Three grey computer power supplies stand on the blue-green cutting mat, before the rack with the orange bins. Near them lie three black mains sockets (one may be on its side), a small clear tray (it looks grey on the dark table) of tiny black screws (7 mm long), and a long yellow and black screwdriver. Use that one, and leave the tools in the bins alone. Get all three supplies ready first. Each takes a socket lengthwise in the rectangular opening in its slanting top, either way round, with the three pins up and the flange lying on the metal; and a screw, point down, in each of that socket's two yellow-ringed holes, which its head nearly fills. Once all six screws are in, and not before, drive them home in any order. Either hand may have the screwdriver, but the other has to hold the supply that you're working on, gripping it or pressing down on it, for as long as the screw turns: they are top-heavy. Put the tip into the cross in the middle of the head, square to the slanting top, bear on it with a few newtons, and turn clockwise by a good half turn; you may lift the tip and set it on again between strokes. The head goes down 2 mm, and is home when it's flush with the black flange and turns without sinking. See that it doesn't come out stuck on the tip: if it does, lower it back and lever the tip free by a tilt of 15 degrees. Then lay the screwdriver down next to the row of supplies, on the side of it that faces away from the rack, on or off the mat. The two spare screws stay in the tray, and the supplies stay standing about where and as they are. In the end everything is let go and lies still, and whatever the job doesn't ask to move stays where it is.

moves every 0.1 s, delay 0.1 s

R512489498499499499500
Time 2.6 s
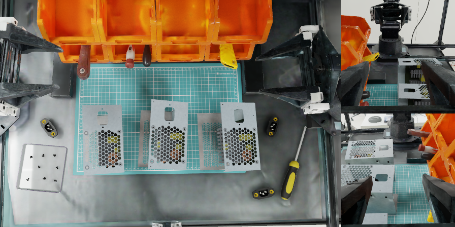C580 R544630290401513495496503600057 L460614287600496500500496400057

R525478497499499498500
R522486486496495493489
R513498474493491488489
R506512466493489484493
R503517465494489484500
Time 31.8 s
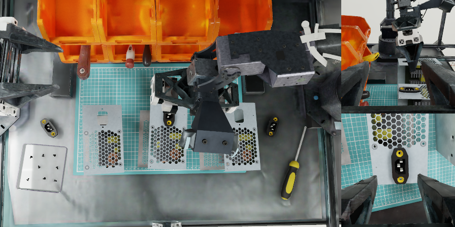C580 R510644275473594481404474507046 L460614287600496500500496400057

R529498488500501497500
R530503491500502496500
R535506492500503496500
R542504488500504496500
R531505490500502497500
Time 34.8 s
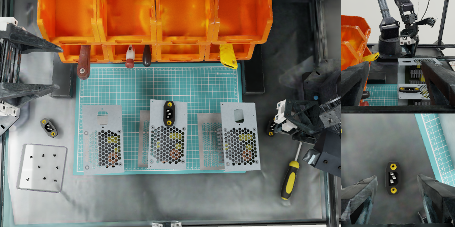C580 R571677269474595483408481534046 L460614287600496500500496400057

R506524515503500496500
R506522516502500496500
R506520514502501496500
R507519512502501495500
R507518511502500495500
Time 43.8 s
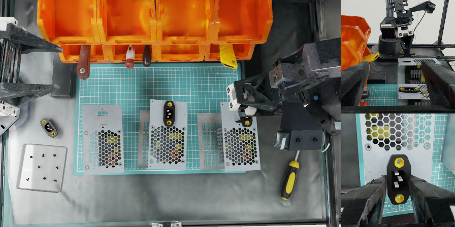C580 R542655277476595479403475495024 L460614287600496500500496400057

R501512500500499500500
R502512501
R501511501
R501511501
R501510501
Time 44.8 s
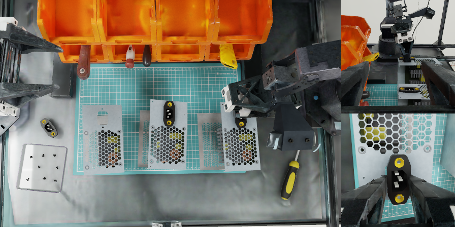C580 R541660277475595479404474495024 L460614287600496500500496400057

R502507500
R502506500
R502506500
R502506500
R502505500
R502506500
R502506500
R502505500
R503503500
R504501500
R503502500
R503504500
R502505500
R502506500
R502506500
R502506500
R502506500
R502506500
R502505500
R502504500
R502503500
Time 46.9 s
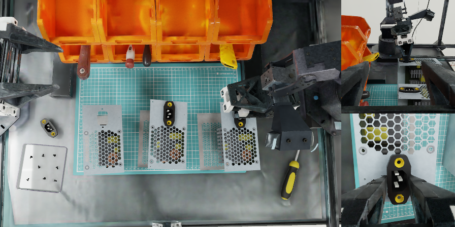C580 R541661277476595479403474495024 L460614287600496500500496400057

R502502500
R502501500
R502501500
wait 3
R501501500500500499516
R501501500500500500516
R501501500500500500512
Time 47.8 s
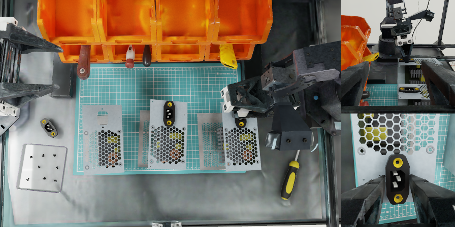C580 R541662277476595479404474495032 L460614287600496500500496400057

hold
hold
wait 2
R500496500
R501491500
R503482500
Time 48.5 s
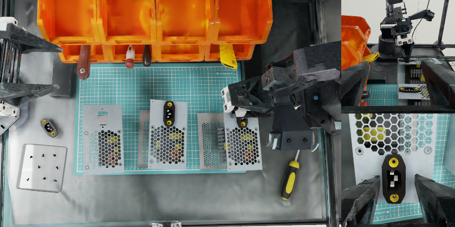C580 R542662277477595479403476495039 L460614287600496500500496400057

R502471500
R499474500
R496483500500501503500
R495490500
R494491500
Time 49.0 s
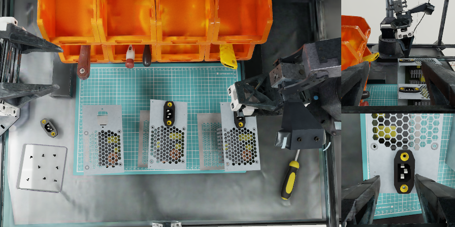C580 R544657277478595479403477494039 L460614287600496500500496400057

R494491500
R494491500
R496494500
R498496500
R499498500
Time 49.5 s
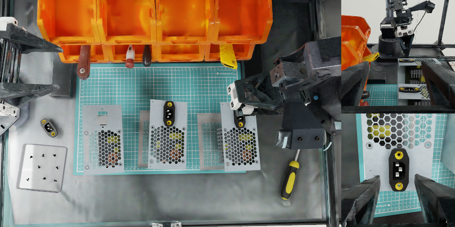C580 R543655277477595479403475495039 L460614287600496500500496400057

hold
hold
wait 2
R503484494501499500500 L504491499
R506469488501498499500 L508481498500499500500
R515473477503496499500 L510483493501501502489
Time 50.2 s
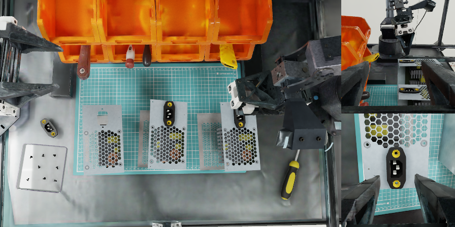C580 R543650276476595479403475495039 L460612288600495501501496400057

R521486469504495499500 L510491488501503504489
R525495464505494499500 L509496484502504506493
R519499475504495499500 L507498488501503504500
R521501478504495501500 L503506487502504506500
R524503478505496501500 L501514485503506509500
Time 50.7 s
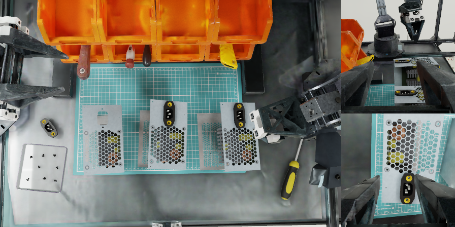C580 R551645264478596483404476489039 L463611283600502496496499400046

R531504471505494502500 L500520482504508511500
R524505479505494501500 L500515486503506508500
R525504482504494502500 L499515487504506507500
R528504482504496503500 L498519487506507509500
R535504477504494504500 L497525485507508511500
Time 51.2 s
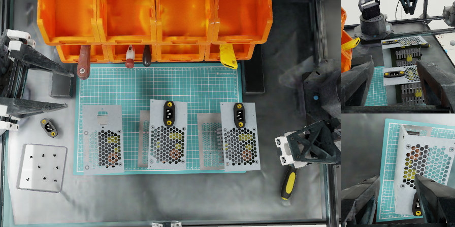C580 R562644254474596486405472483039 L463619278598516487487504401046

R527504482503494503500 L497519488505506508500
R527504486502494504500 L496520489505506508500
R530503487501495506500 L494523489505507510500
R537502482501493508500 L492530487506508512500
R528503487501494506500 L493523490504506510500
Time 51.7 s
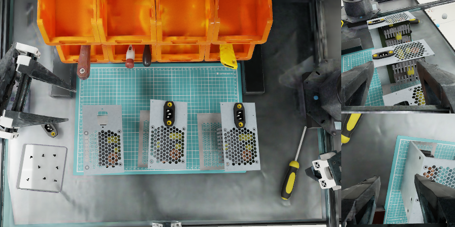C580 R576643245468593484409465477039 L462628273593530480477509403046

R513504495502496503500 L490528489505507512500
R501505502 L486535487508509515500
R499506503 L489529489506507512500
R499506502 L486530490506508513500
R499506502 L482535491507509515500
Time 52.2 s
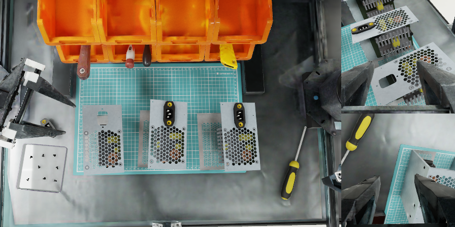C580 R579643243466592483411462474039 L458638269585546474465513407046

R499505502 L485528493506507512500
R500503501 L482529493506508513500
L478533493508509516500
L483526496506507513500
L480526496507508513500
